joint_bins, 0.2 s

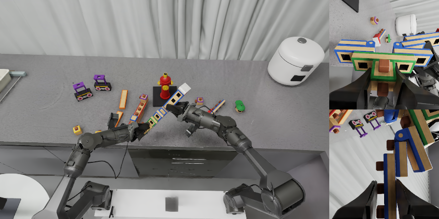R joints 26 72 -54 -78 -38 -76, 280 -5 254, 45 89 -7, -74 42 52, 26. L joints -11 49 -45 -63 51 -5, 203 95 204, 49 -79 -37, -1 -43 90, 31. Camera -145 11 870, 55 1 -83, 3 -100 0

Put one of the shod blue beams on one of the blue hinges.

119 136 132 137 106 131 0 144 130 142 97 141 168 0
